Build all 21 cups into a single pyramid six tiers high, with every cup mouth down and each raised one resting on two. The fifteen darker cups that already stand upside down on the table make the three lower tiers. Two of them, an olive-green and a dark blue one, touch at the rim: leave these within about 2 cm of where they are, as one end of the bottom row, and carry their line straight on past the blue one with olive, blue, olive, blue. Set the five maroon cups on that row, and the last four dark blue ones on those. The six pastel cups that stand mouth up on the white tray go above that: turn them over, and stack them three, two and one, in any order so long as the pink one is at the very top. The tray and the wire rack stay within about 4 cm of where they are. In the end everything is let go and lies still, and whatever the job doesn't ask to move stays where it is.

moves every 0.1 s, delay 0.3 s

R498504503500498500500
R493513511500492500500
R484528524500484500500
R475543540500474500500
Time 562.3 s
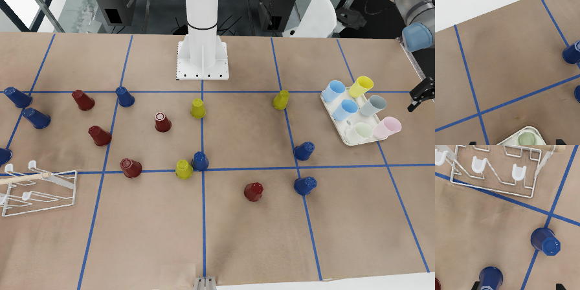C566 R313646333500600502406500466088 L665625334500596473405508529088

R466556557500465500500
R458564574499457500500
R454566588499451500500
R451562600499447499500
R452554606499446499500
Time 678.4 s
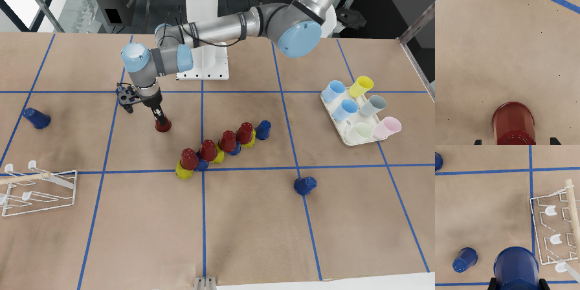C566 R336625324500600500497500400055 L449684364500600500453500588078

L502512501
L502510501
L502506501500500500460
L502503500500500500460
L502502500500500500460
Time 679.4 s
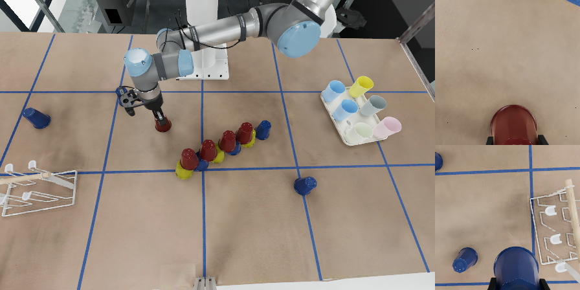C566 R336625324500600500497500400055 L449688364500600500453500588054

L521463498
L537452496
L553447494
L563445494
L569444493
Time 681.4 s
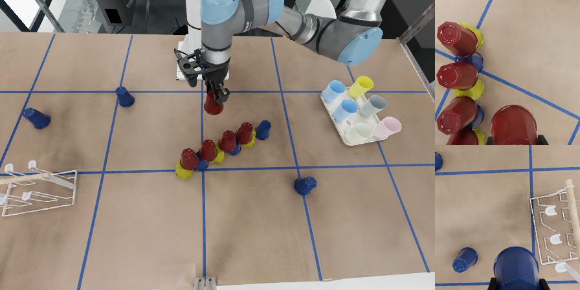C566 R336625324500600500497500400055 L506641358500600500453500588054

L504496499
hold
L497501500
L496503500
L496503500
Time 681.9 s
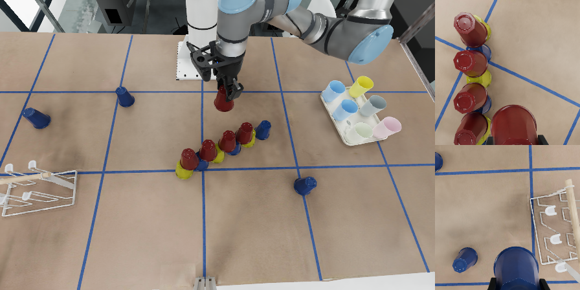C566 R336625324500600500497500400055 L513635357500600500453500588054

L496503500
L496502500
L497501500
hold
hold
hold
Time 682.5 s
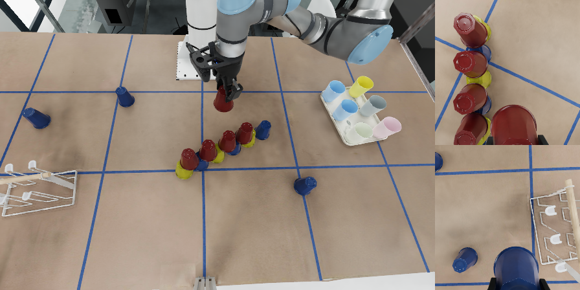C566 R336625324500600500497500400055 L512636357500600500453500588054

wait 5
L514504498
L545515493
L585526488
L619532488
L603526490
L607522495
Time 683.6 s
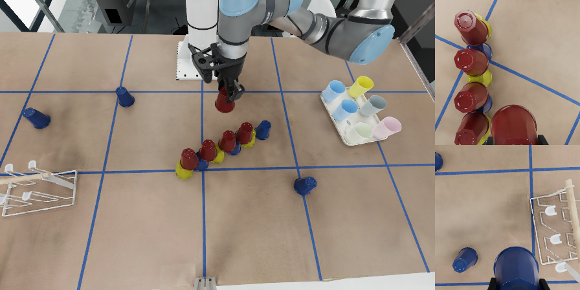C566 R336625324500600500497500400055 L518638356500600500453500588054

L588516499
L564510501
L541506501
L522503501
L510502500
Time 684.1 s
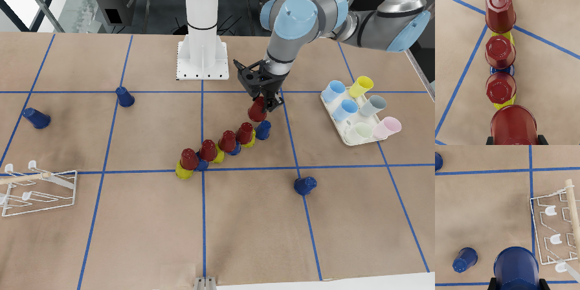C566 R336625324500600500497500400055 L546645353500600500453500588054

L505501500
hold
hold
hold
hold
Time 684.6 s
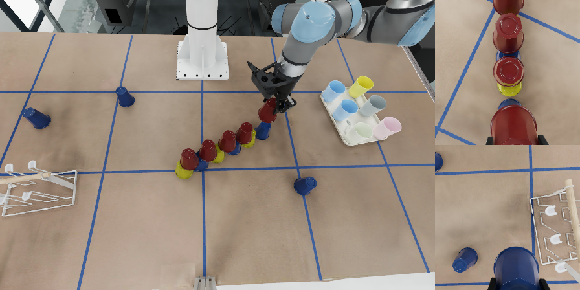C566 R336625324500600500497500400055 L554646354500600500453500588054

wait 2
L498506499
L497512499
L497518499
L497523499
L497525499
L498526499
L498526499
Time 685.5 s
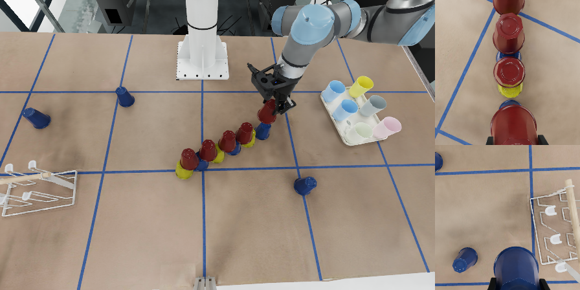C566 R336625324500600500497500400055 L554648353499600500453500588054

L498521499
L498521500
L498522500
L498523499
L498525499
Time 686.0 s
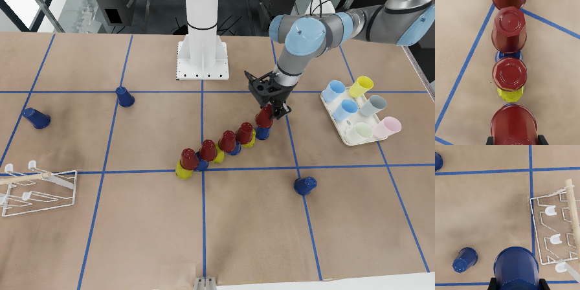C566 R336625324500600500497500400055 L553654353499600500453500588054

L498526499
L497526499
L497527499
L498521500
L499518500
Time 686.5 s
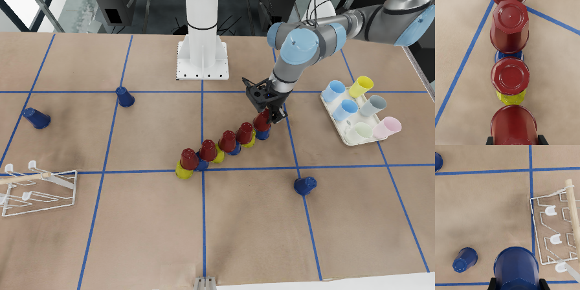C566 R336625324500600500497500400055 L552661352499600500453500588054

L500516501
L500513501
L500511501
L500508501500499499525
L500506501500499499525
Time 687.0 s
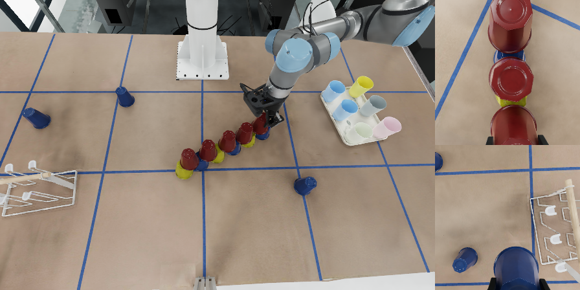C566 R336625324500600500497500400055 L552666352499600500453500588054

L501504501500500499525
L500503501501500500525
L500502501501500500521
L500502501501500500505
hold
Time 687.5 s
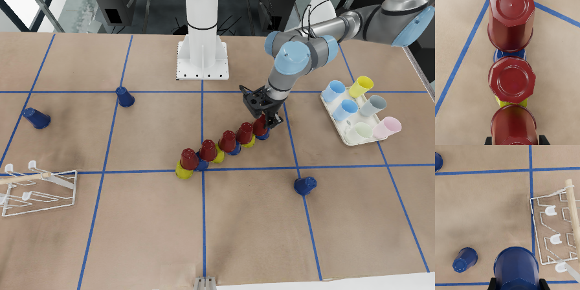C566 R336625324500600500497500400055 L552668352500600500452500588065

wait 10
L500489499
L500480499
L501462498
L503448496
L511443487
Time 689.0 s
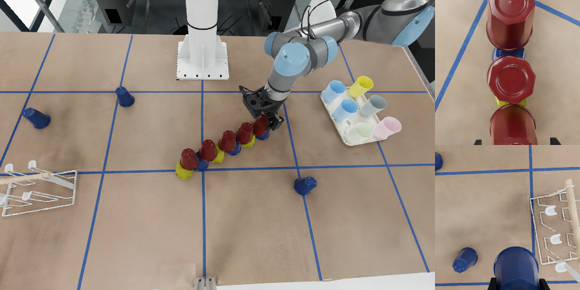C566 R336625324500600500497500400055 L552668352500600501452500588078

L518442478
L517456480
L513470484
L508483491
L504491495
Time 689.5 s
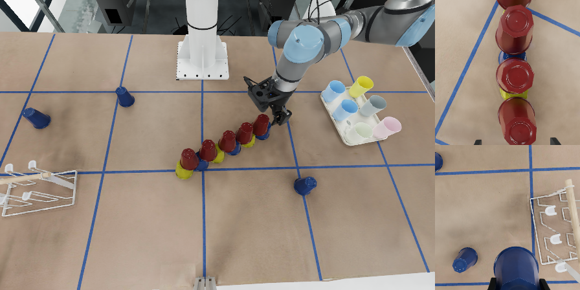C566 R336625324500600500497500400055 L554655349500600500452500588078

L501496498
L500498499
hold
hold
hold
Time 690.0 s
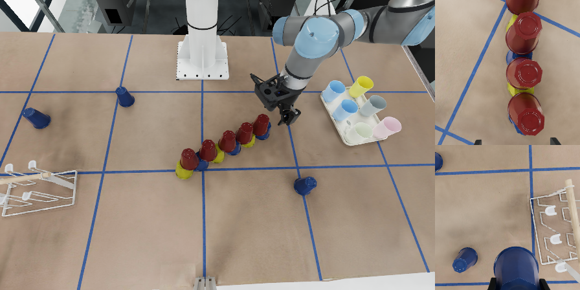C566 R336625324500600500497500400055 L556649346500600500452500588078

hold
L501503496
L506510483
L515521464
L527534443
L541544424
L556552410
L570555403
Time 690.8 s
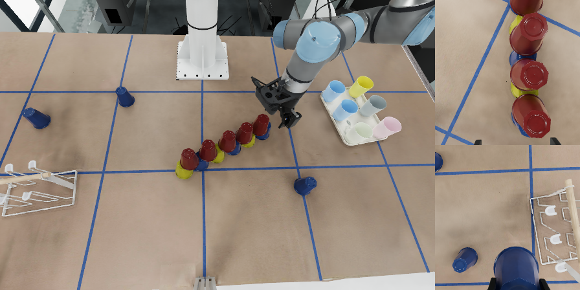C566 R336625324500600500497500400055 L558651343500600500452500588078

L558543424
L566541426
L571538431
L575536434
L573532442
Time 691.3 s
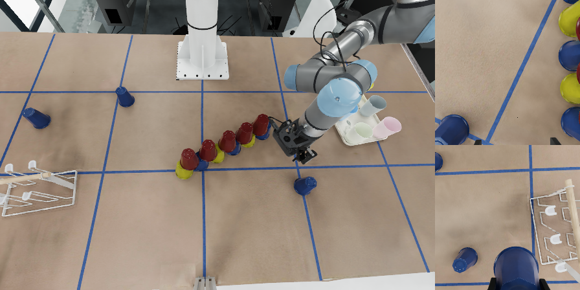C566 R336625324500600500497500400055 L572665317500600500452500588078

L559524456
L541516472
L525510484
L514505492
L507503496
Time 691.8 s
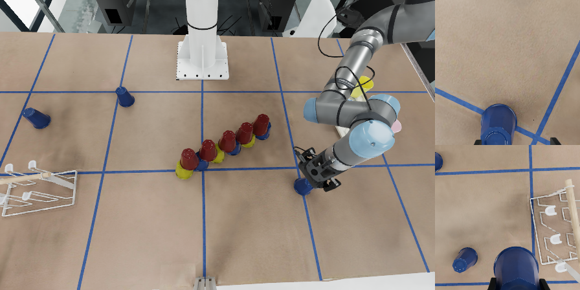C566 R336625324500600500497500400055 L592675299500600500452500588078

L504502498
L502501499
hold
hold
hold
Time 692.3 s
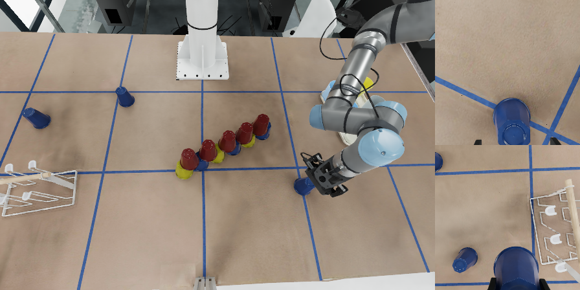C566 R336625324500600500497500400055 L596676296500600500452500588078

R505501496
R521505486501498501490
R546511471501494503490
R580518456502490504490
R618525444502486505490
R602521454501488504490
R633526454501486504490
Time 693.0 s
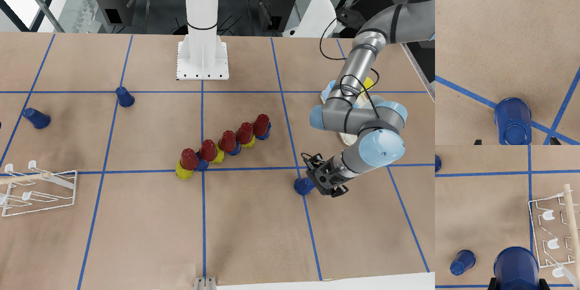C566 R340627321499600500499500400055 L597677296500600500452500588078

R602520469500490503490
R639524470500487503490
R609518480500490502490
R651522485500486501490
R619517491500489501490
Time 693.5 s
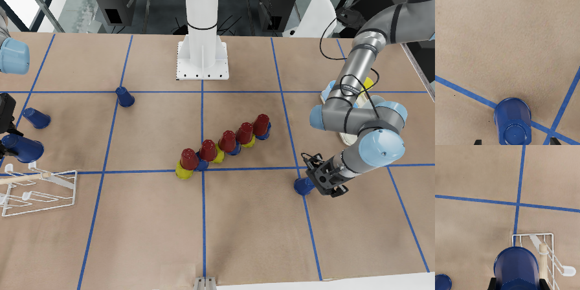C566 R373633306495600501512502401055 L597676296500600500452500588078

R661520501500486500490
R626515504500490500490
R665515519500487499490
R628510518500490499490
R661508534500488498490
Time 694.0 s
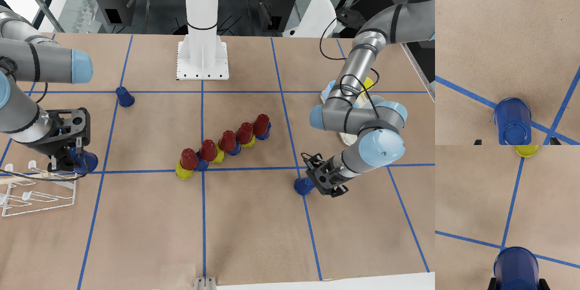C566 R412639301493600501525502403055 L597676296500600500452500588078

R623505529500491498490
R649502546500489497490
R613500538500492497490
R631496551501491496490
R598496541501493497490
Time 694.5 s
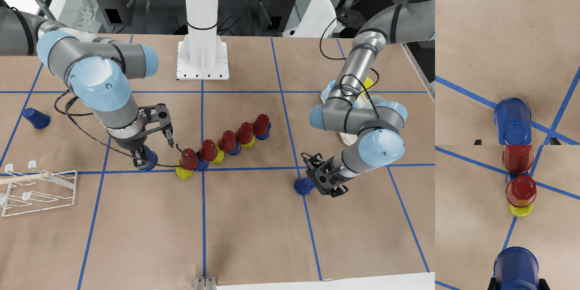C566 R455643306494600500536502407055 L597676296500600500452500588078

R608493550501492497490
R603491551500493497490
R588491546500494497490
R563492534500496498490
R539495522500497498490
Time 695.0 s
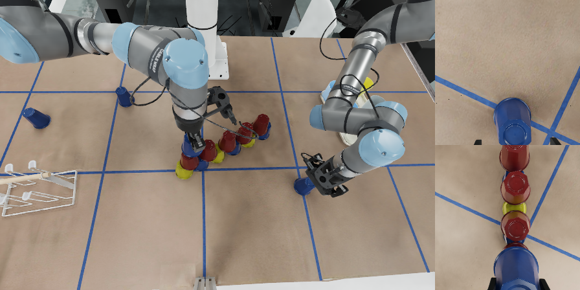C566 R490642319498600500544501410055 L597676296500600500452500588078

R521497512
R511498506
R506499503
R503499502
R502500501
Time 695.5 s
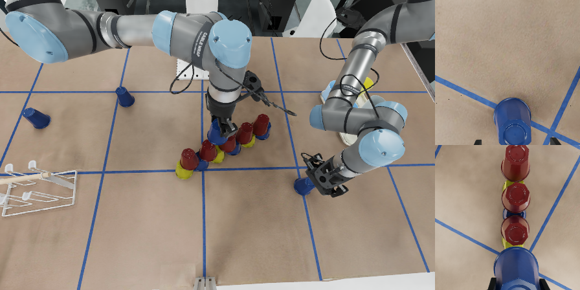C566 R508640328500600500547500412055 L597676296500600500452500588078

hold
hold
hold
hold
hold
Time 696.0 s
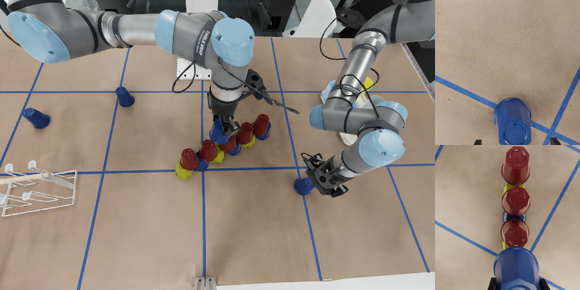C566 R510640329500600500548500412055 L597677296500600500452500588078

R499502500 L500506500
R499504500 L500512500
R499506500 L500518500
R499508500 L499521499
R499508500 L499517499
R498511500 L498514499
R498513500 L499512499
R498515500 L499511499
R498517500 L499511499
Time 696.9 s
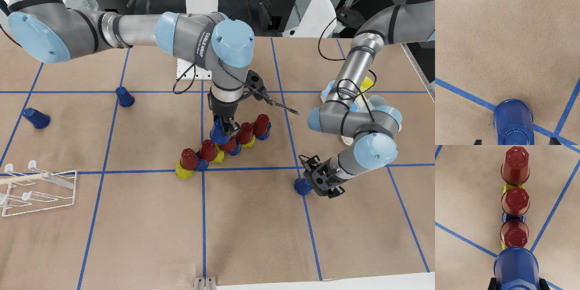C566 R510641329500600500548500412055 L597681296500600501452500588078

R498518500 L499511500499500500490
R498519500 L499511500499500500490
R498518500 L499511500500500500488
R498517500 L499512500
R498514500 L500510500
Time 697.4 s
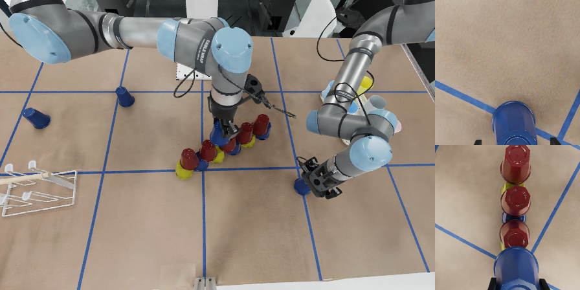C566 R510645329500600500548500412055 L597685296500600500452500588078

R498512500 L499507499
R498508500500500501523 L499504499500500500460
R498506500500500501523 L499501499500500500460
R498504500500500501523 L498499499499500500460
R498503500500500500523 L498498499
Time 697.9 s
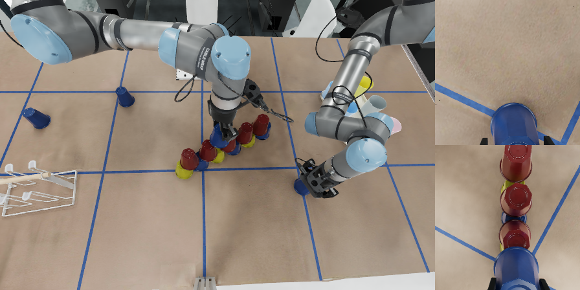C566 R510649329500600500548500412055 L597688296500600501452500588066

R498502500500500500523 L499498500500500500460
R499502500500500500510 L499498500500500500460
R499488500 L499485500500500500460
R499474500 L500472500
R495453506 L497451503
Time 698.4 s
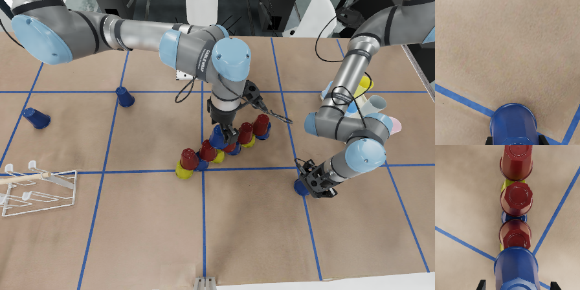C566 R510650328500600500548500412078 L597688296500600500452500588055

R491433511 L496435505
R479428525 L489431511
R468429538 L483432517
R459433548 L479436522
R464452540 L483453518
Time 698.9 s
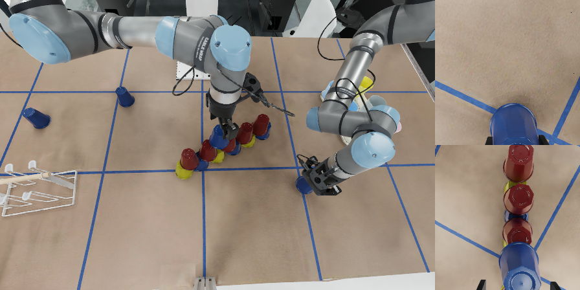C566 R508642330499600500548500412078 L595679296500600500452500588055

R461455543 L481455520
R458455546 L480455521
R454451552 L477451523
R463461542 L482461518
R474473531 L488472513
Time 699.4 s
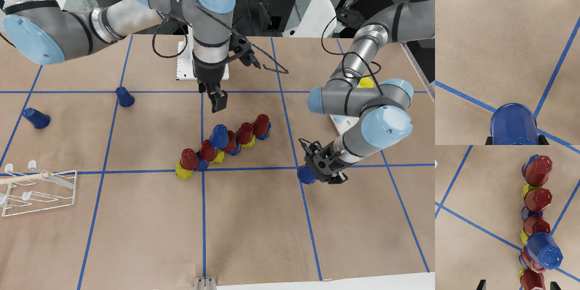C566 R499623342500600500548500412078 L590662302500600500452500588055

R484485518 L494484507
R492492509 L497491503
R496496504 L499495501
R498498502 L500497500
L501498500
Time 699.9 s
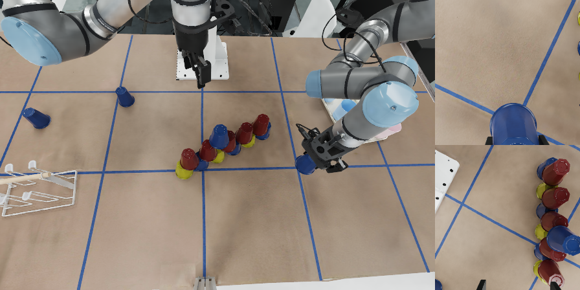C566 R489613354500600500548500412078 L585652307500600500452500588055

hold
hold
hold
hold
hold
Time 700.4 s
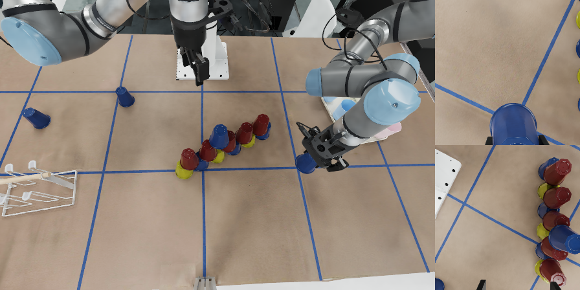C566 R488612355500600500548500412078 L584650307500600500452500588055

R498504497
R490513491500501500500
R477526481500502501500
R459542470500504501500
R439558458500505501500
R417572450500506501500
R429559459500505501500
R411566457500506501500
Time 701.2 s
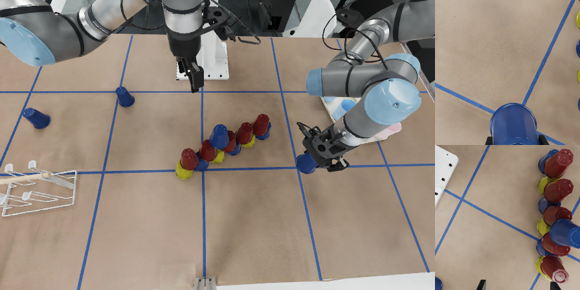C566 R484618351499600500547500412078 L585650307500600500452500588055

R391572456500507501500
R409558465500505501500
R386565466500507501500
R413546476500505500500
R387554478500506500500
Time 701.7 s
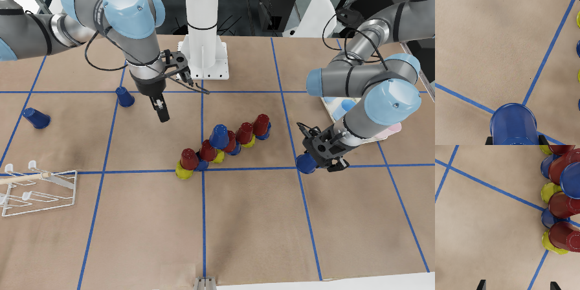C566 R459639338498600500541501409078 L585651307500600500452500588055

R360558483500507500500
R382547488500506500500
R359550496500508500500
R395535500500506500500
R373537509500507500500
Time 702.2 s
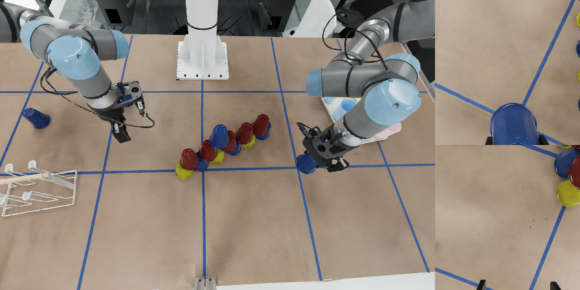C566 R426656331498600500535501407078 L585651307500600500452500588055

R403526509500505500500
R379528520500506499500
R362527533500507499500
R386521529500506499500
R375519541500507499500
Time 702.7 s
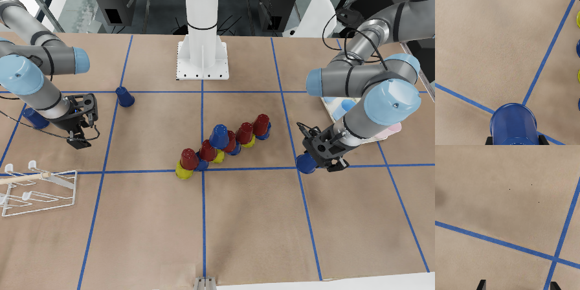C566 R390668332498600500529501404078 L585651307500600500452500588055

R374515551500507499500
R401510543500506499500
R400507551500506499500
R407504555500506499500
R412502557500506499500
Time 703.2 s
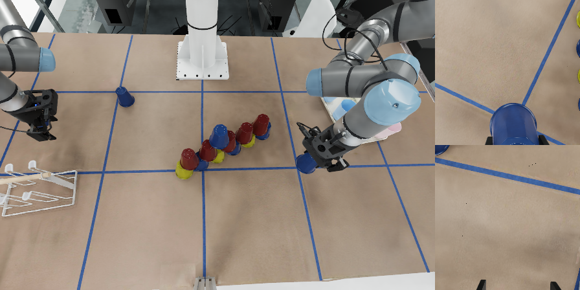C566 R353675343498600500522501403078 L585651307500600500452500588055

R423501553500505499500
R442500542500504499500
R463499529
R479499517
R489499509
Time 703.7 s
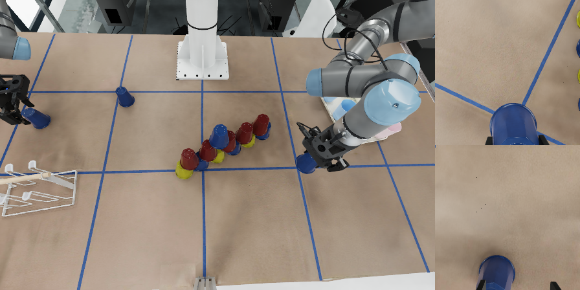C566 R326677359499600501516501401078 L585651307500600500452500588055

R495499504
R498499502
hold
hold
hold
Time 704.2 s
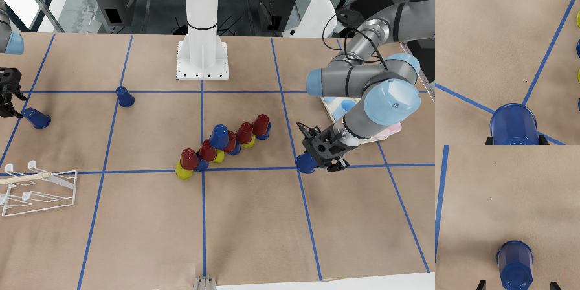C566 R319677365500600501515501401078 L585651307500600500452500588055

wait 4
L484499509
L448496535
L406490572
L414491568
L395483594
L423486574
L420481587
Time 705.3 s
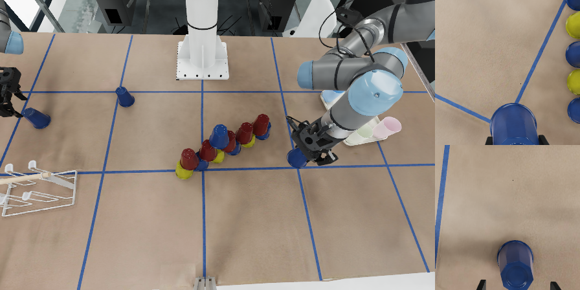C566 R319676365500600500515500401078 L574650314500600500452500588055

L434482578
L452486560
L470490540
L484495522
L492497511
